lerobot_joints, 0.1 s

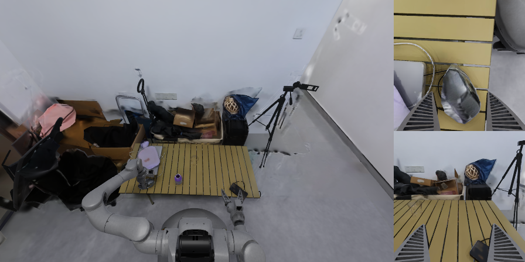R joints -127 4 8 -164 4 -16 6, 347 -259 216, 94 0 -33, 0 -100 0, 119. L joints -42 80 112 -108 -6 30 -64, 472 401 68, 7 0 -100, -100 -4 -7, 96. Camera -103 10 1340, 67 -2 -74, 0 -100 2
{"right_j1.pos": -127.0, "right_j2.pos": 3.7, "right_j3.pos": 7.6, "right_j4.pos": -163.9, "right_j5.pos": 4.4, "right_j6.pos": -15.8, "right_j7.pos": 6.4, "right_grip.pos": 99, "left_j1.pos": -42.5, "left_j2.pos": 79.6, "left_j3.pos": 112.2, "left_j4.pos": -108.0, "left_j5.pos": -5.8, "left_j6.pos": 30.2, "left_j7.pos": -64.0, "left_grip.pos": 80}

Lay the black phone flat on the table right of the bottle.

{"right_j1.pos": -127.0, "right_j2.pos": 3.7, "right_j3.pos": 7.6, "right_j4.pos": -163.9, "right_j5.pos": 4.4, "right_j6.pos": -15.8, "right_j7.pos": 6.4, "right_grip.pos": 99, "left_j1.pos": -47.4, "left_j2.pos": 82.7, "left_j3.pos": 110.5, "left_j4.pos": -111.7, "left_j5.pos": -4.1, "left_j6.pos": 31.5, "left_j7.pos": -70.9, "left_grip.pos": 81}
